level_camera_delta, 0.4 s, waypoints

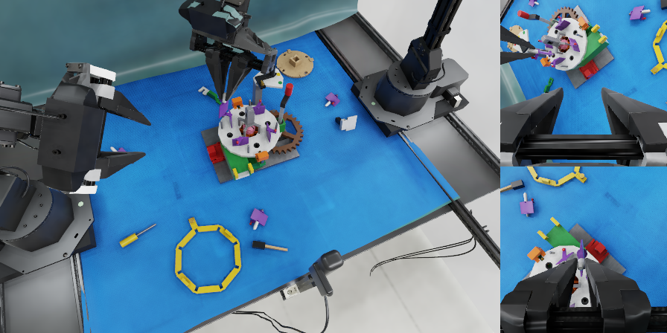R -39 416 376, -21 84 -51, -91 2 42, 7. L -150 344 222, 59 74 33, -20 52 -83, 39. Camera 646, 2 89 46, 100 -2 0

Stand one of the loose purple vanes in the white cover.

R528553562528515486493 L475495461467499501501
